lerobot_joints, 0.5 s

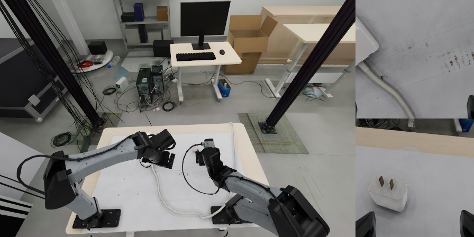R joints 32 63 16 12 24 12, 289 -213 84, 85 4 -52, 9 -99 7, 76. L joints -57 97 80 -60 -6 -40, 211 16 132, 21 -14 -97, -29 -95 8, 98. Camera -104 -65 803, 66 0 -75, -2 -100 -1
{"right_j1.pos": 31.7, "right_j2.pos": 62.9, "right_j3.pos": 16.1, "right_j4.pos": 11.7, "right_j5.pos": 24.4, "right_j6.pos": 11.8, "right_grip.pos": 77, "left_j1.pos": -57.3, "left_j2.pos": 97.0, "left_j3.pos": 80.3, "left_j4.pos": -59.6, "left_j5.pos": -6.1, "left_j6.pos": -39.7, "left_grip.pos": 100}

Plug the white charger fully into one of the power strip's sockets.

{"right_j1.pos": 50.7, "right_j2.pos": 91.1, "right_j3.pos": 15.7, "right_j4.pos": 43.6, "right_j5.pos": 55.6, "right_j6.pos": 26.1, "right_grip.pos": 78, "left_j1.pos": -46.7, "left_j2.pos": 101.6, "left_j3.pos": 83.6, "left_j4.pos": -61.3, "left_j5.pos": -8.6, "left_j6.pos": -44.1, "left_grip.pos": 100}
